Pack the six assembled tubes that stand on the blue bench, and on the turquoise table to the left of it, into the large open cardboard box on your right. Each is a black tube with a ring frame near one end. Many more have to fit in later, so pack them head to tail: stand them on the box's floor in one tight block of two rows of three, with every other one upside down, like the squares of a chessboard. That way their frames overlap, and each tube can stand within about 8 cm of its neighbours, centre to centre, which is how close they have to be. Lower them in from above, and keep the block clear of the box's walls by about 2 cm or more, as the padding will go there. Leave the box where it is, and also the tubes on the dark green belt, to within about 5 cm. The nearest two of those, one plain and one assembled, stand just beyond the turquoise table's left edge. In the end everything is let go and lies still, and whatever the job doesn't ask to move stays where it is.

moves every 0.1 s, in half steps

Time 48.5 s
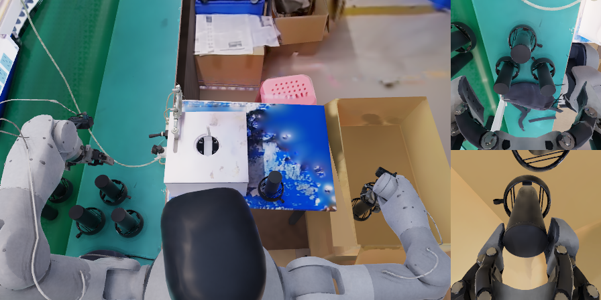C563 R641807345510599514581500442052e623707268 L395720350500599516600500501126e406633267

hold
hold
R500500500500498500514
R500500500500498500511
R500500500500500500508
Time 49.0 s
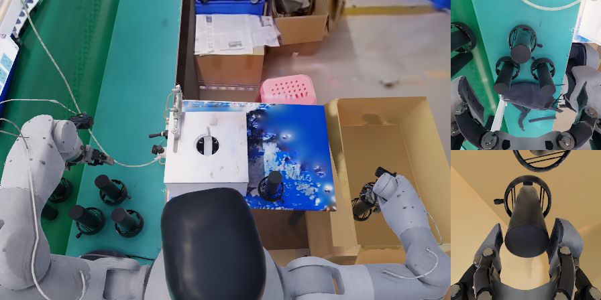C563 R641807345510599514582500442062e623706269 L395720350500599516600500501126e406633267

hold
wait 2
R500488500 L499506497497500501488
R500474500 L498514496496498500488
R502448501 L493532492491496499481
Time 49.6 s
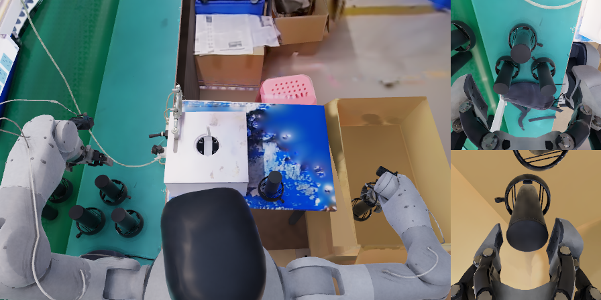C563 R641804345509599514581501442062e622703268 L394722350500599514600500501114e406633268

R502432501 L491546488487494499487
R497418501 L487564483482492499481
R491414499 L485576482481490501487
R464402498503496499505 L487572486484490500481
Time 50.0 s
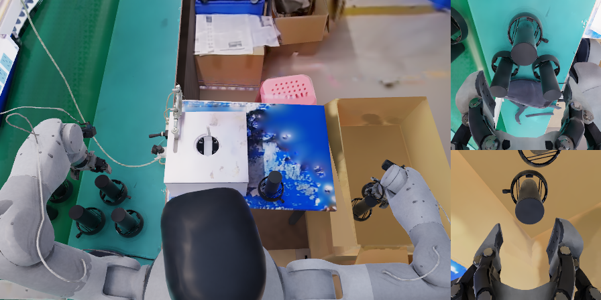C563 R639788345509599514582501442063e620691267 L392734347499600504600500507092e405635276

R439394497505496499505 L493562489488494500487
R411400498505494499509 L497542494496498500492
R400412498504492500506 L499526495
R387424500503488502509 L499512497
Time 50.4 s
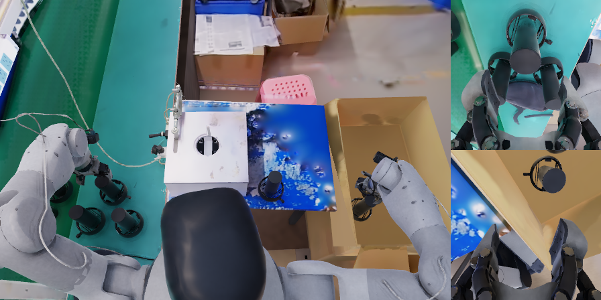C563 R622769344509598518584502445072e616678261 L391741346500600501600500508082e404637280

R385426503504486500506 L498506499
R379432507502484501509
R377436510502482501506e478464510
R376442512499480502500e476462526
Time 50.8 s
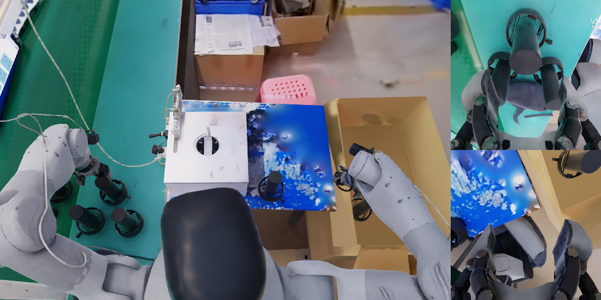C563 R598756346506598519589504454081e612672261 L391742346500600500600500509082e404637281

R377448513497478501500
R374454515497478501500
R372458514497478498500
R370464513497478498500e449448561
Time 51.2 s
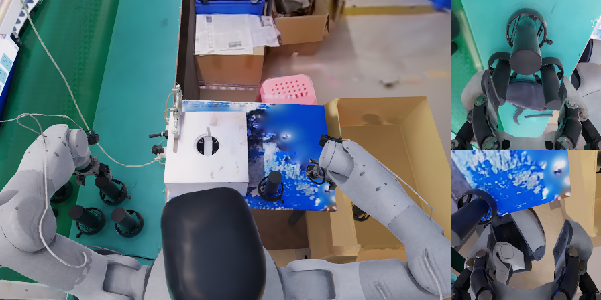C563 R572747348502598518594504467081e606665270 L391742346500600500600500509082e404637281

R369468515497480498500e436444563
R374474515500480496500
R375478516500482496500
R399492511499486497500
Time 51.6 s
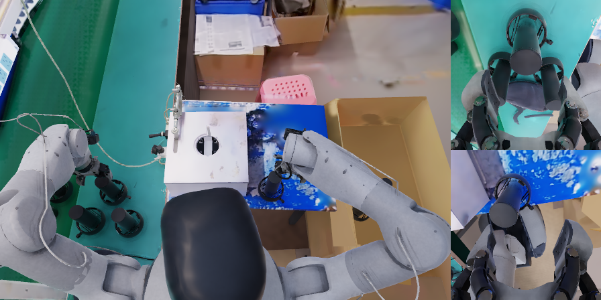C563 R548742351502598517598502478081e594657281 L391742346500600500600500509082e404637281

R422504511499488497500e439470539
R459516504499494497500e451472518
R486520504
R500516500
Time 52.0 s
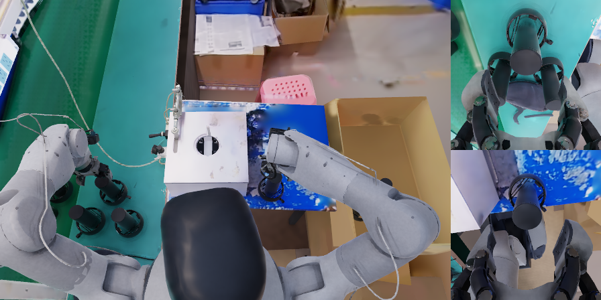C563 R540744352503598518598500482081e587653286 L391742346500600500600500509082e404637281

R499508497e492494498
Re492492493
hold
hold
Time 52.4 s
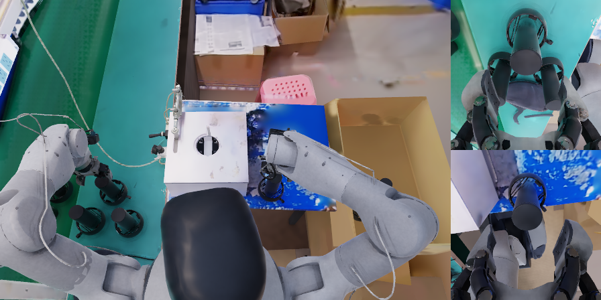C563 R540745352503598517598500482081e586653286 L391742346500600500600500509082e404637281

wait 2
R501510498
R501522498
R502536497
R502542497e475490507
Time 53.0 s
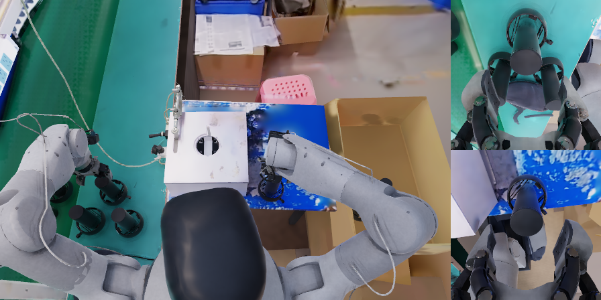C563 R540748352503598518598500482081e586653288 L391742346500600500600500509082e404637281

R500544496e468486507
R507542500
R504538498500500500495
R500534496499500502495
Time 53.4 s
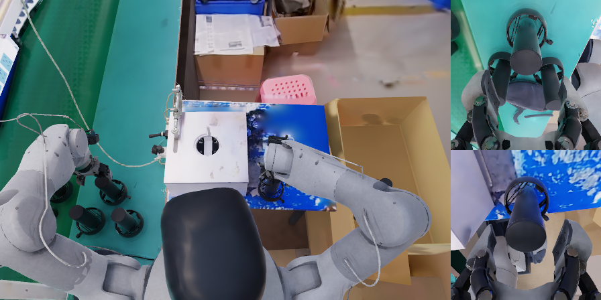C563 R540757352503598518598500482079e582652290 L391742346500600500600500509082e404637281

R499518497e483494506
R499508497e479490500
R504500500
hold
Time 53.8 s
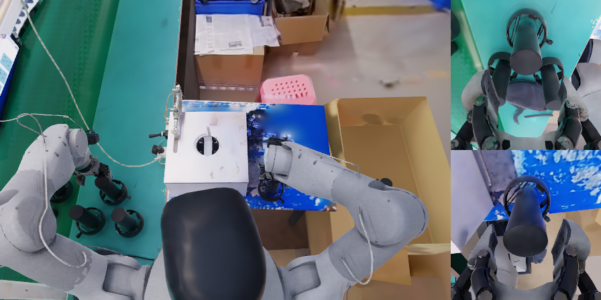C563 R540759352502598518598501482077e581652291 L391742346500600500600500509082e404637281

hold
hold
R500500500500500500460
R500500500500500500460
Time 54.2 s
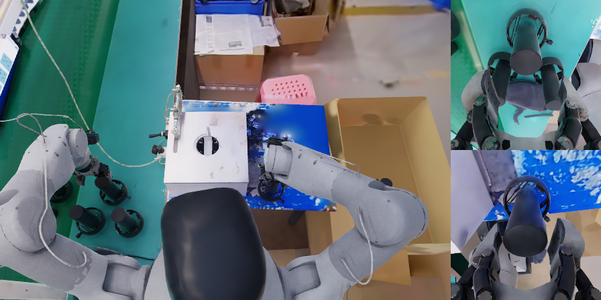C563 R540759352502598518598501482059e581652291 L391742346500600500600500509082e404637281

R500500500500500500467
R500500500500500500480
R500500500500500500480
R500500500500500500480
R500486500
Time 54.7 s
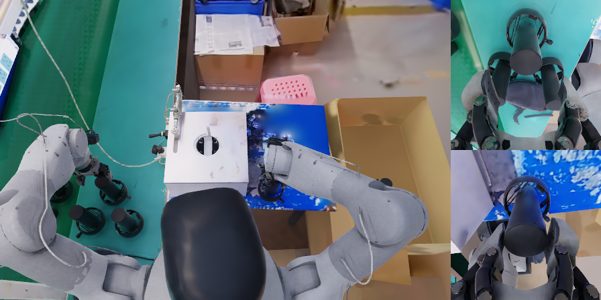C563 R540759351502598517598501482053e581651290 L391742346500600500600500509082e404637281

R500472500
R520448502501502498490
R537434500502506497490e498476443
R577432494502512497490e513480425
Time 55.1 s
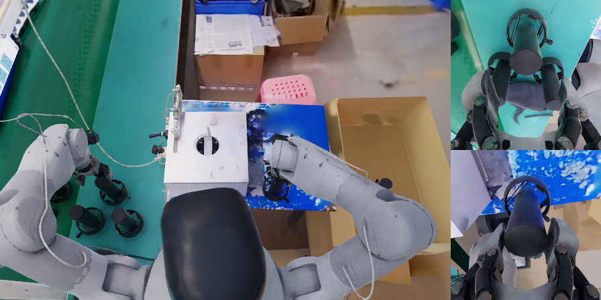C563 R546749350504599516598499480053e581649282 L391742346500600500600500509082e404637281

R609436486502516497490
R629448480502520497490
R631456476502520497490
R633466473501520498490
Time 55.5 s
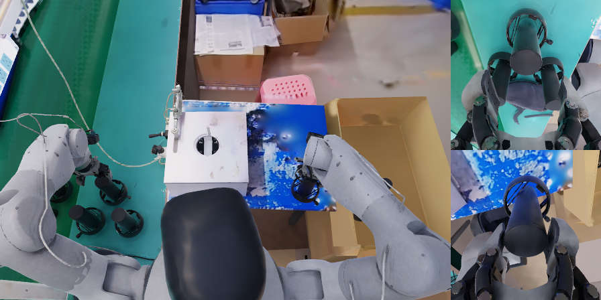C563 R571740345509599515595496469053e586648267 L391742346500600500600500509082e404637281

R635470474501520498490
R636478472499522497490
R635482469500522496490e532524452
R636494467502522497490e538528457
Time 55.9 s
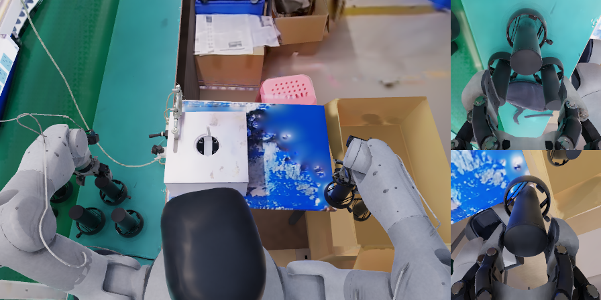C563 R598736339514598512590493457053e591651257 L391742346500600500600500509082e404637281

R633504468503522499490
R634518466500520500490
R633530465500520500490
R626550469502520501490
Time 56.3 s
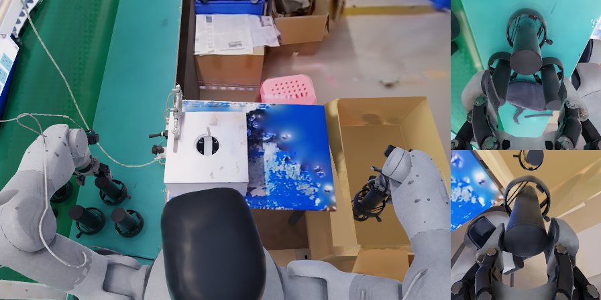C563 R624741332516598511583492445053e597656253 L391742346500600500600500509082e404637281

R623564471503520502490e549546498
R612580474504520505490e555554504
R602590478503518506490
R593602479503516506490
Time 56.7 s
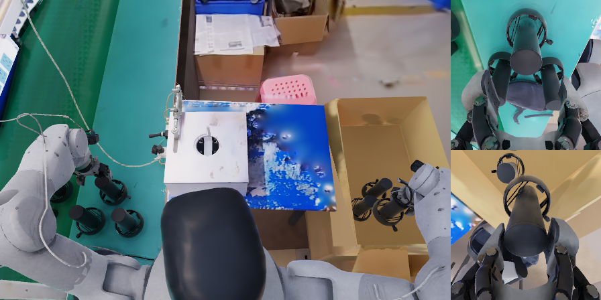C563 R646757328514598512576497436053e607666254 L391742346500600500600500509082e404637281

R586612482504516505490
R569622484502512504490
R556628486501510505490
R533622491500506504490
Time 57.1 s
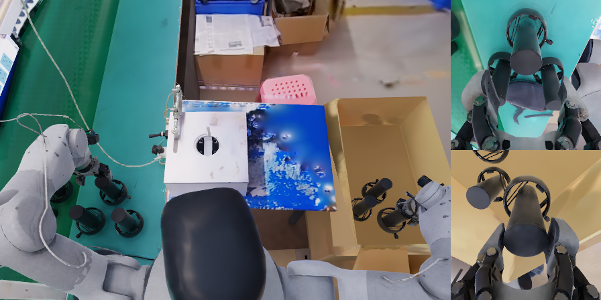C563 R658781325512598513571501430052e616679258 L391742346500600500600500509082e404637281

R517612494
R505578499
R501550498
R503520502
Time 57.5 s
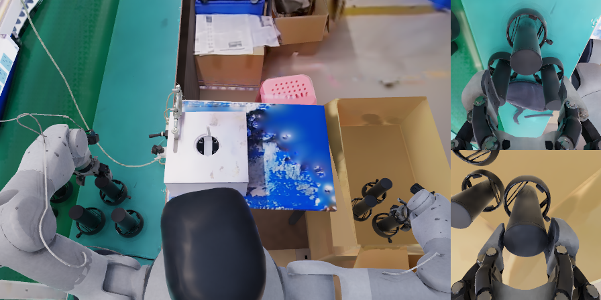C563 R659795325512599513571501430052e619688261 L391742346500600500600500509082e404637281

R502506501
R504500500
R504498500
R503498502
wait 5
R501518498 L500512500
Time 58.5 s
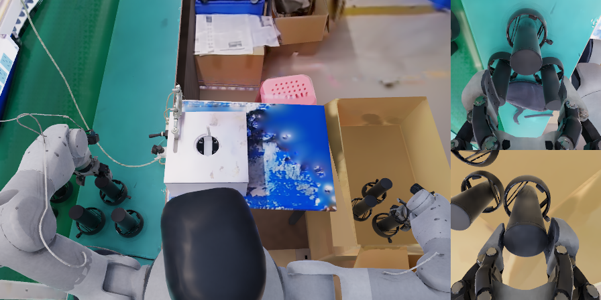C563 R660796325512598513571500429052e620689261 L391742346499600501600501509082e404637281

R501534498 L499524502
R498550496 L500536500
R499556497 L500542500
R499542497 L502544497
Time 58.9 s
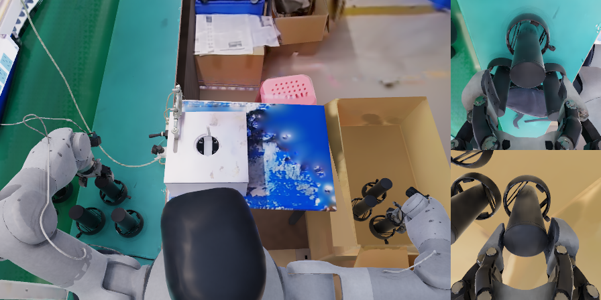C563 R660805325512598513571500429052e621694263 L390749347499600501600501509082e402639284

R498524499 L502544497
R502508501 L502538497498500499493
L502532497498500499493
L504518498498500499495
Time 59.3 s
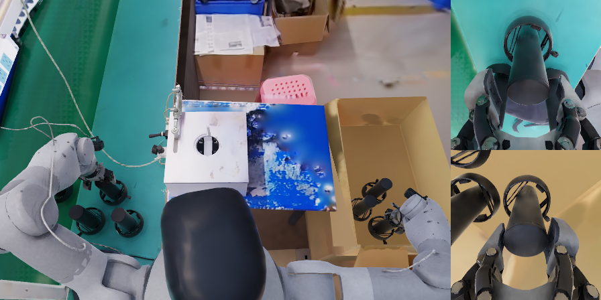C563 R660807325512598513571500429052e622696263 L390755347500600500600500509076e401641288

L504506498
hold
hold
hold
R499500502500500500514 L503500499500500500460
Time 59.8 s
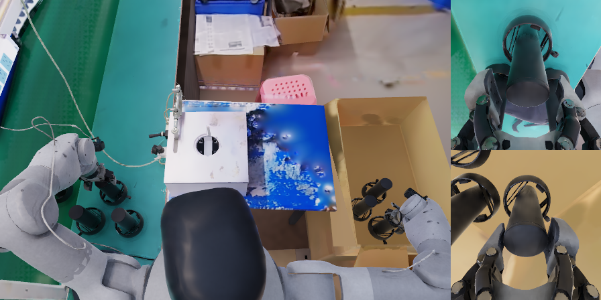C563 R660807325512598513571500429053e622696263 L391756346500600500600500509070e401641288

R499500502500500500511 L503500499500500500460
R498500499500502500508 L501500498500500500467
L500500500500500500479
L500500500500500500479
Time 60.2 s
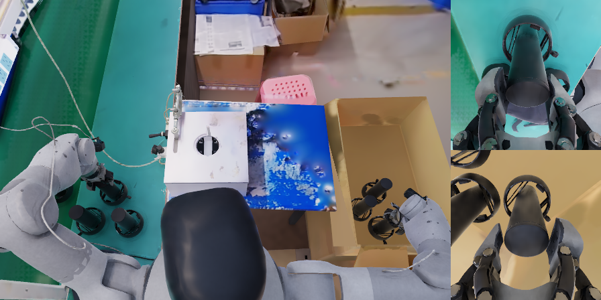C563 R660807325512598513570500429062e622696263 L391756346500600500600500509052e401641288

L500500500500500500479
R500484500 L500488500
R500468500 L500476500
R502444501 L501446503
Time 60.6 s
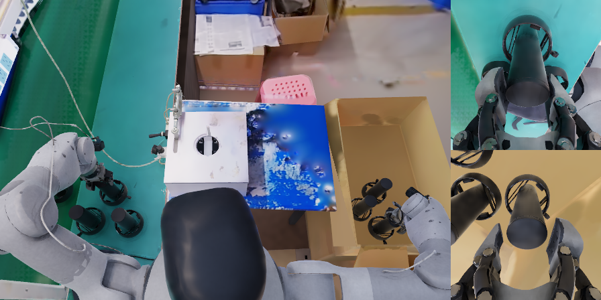C563 R660803325512598513570500429062e621693262 L391753346500600499600500509052e401640286

R500428500 L502424504501500498490
R488410505504496505500 L525400509504502489490
R474404506506494510500 L545390510506504478490
R440400512511488525505 L566390513507506467490
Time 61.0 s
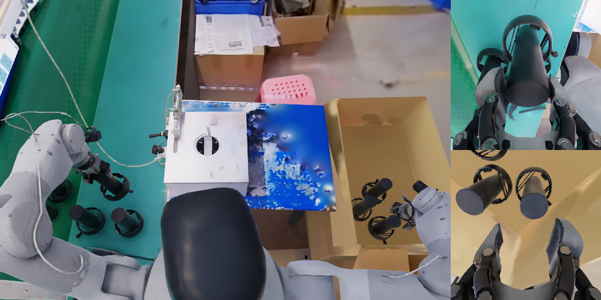C563 R655785326505599516572507431063e617682258 L399734346512599499599488508052e402637278

R408400519518484538505 L580396513507504463490
R393408522522482542509e480466466 L593408511505506459490
R389416521521482544506e486478469 L602416510504508456490
R385422520519482543509 L611432508504508454490
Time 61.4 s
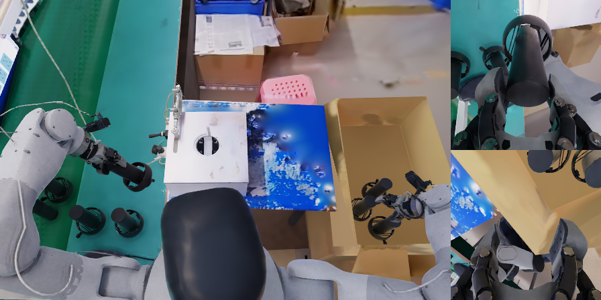C563 R633767330472592527573539444072e614676252 L419716347542591500591458503052e397638273

R383422523522482542506 L615442508504508454490
R380422524524484543509 L622458505501510454490
R379424523522486542506 L627470504496510454490
R380422521522484542500 L630486503495512456490
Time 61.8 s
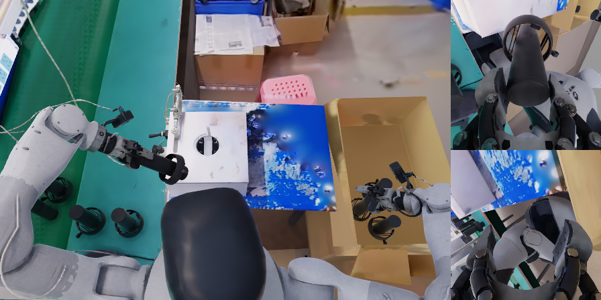C563 R608751335442573536561568460081e614678246 L444708349569572497572431499052e392642276

R379420518524482543500 L630494503495512456490e469536549
R380418517524482546500e504512493 L632502499494510455490e473540559
R380418512522480550500e509516501 L633504498494510455490
R385416508520476550500 L630508494494512458490
